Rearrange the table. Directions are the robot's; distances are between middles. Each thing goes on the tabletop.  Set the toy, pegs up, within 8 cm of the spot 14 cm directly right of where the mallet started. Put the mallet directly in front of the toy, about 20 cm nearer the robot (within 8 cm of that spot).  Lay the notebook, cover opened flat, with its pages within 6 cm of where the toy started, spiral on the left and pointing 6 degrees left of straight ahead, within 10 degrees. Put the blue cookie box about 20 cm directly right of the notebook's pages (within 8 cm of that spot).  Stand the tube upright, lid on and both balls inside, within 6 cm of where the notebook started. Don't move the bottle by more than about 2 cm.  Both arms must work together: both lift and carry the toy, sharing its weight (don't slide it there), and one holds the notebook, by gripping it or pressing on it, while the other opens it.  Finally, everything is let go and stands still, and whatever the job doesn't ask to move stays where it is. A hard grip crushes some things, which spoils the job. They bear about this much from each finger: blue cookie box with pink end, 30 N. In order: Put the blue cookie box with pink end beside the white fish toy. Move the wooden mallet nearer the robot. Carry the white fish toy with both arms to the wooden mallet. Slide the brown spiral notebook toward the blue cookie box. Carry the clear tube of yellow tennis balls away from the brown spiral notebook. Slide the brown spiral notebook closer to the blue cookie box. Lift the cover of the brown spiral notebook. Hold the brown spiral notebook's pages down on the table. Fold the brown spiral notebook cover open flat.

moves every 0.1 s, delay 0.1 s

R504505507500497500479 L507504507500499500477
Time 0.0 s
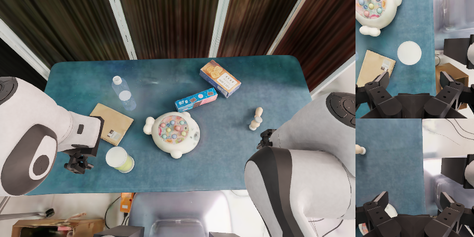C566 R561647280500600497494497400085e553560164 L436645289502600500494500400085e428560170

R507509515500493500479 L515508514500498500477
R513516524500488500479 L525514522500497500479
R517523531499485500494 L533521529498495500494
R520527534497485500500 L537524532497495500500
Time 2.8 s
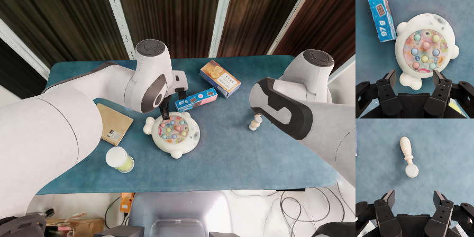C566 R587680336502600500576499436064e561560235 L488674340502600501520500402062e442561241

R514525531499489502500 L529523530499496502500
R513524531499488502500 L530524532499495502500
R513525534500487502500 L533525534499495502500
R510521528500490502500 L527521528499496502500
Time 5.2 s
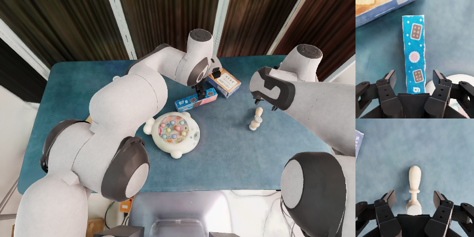C566 R595694353502600500591498458064e565573254 L521697371503600499534499406062e460597273

R499508504 L500507504501499503500
R500507504 L500506503501499503500
R501505504 L500506503501499503500
R501503503 L499506503501499503500
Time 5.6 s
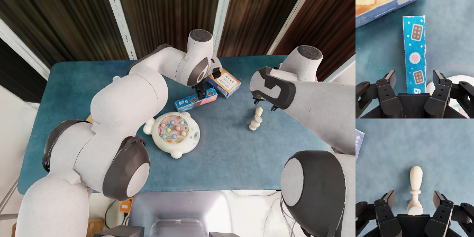C566 R595696353500600500591500458064e565574254 L521697372503600499534499406062e460597274

R500500502 L499506503501499503500
L499506503501499503500
R499498500 L499506503501499503500
R499498500 L499506503500499503500
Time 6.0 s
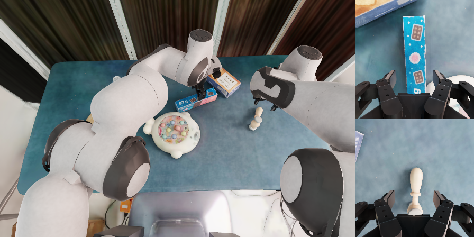C566 R595697354500600500591500458064e566575255 L521697372502600500534499406062e461598274

R499498499 L500506503500499503500
R499498499 L501505502
R499498499 L501503502
R499498499 L500502501
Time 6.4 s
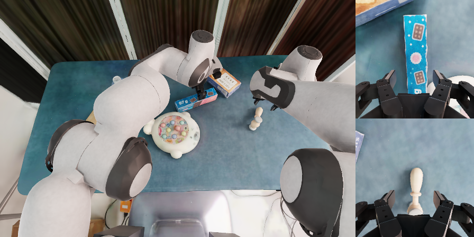C566 R595697354500600500591500458064e566575255 L521698372501600500535500406062e461599274

R499498499 L499502501
R499498499 L499502501
R499498499 L499502501
R499498499 L499502501
R499498499 L499502501
R499498499 L499502501
R500498499 L500502501
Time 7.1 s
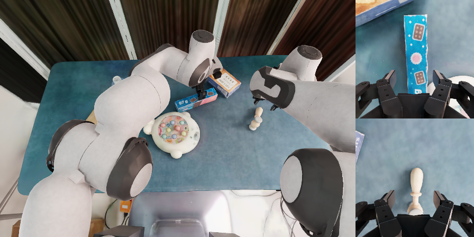C566 R595696354500600500591500458064e566575255 L521698372500600500535500406062e462599274

R500498499
R500499499
R500499498
R500499498
